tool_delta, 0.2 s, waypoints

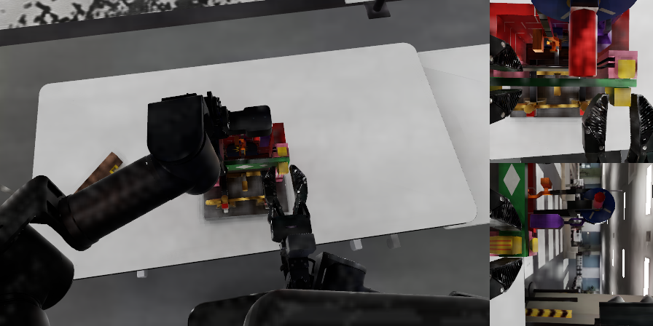R 87 747 265, -8 1 100, 100 0 8, 33. L -54 736 282, 13 99 1, 8 0 -100, 22. Camera 925, 0 93 36, 100 0 0

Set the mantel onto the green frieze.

R500500500500500500501 L502501500500500501501
